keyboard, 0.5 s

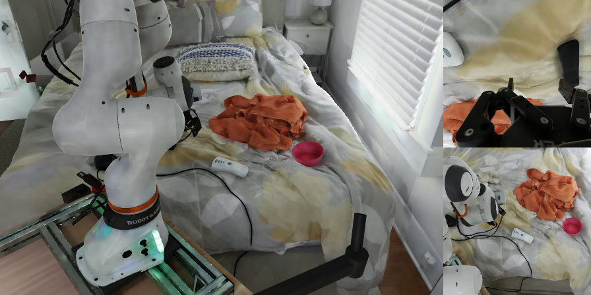R -130 715 1202, 14 93 35, -82 -9 56, 75. Camera 825, 0 55 84, 100 0 0

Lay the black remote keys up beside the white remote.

> a44 f4 w36 i3 q14 l4
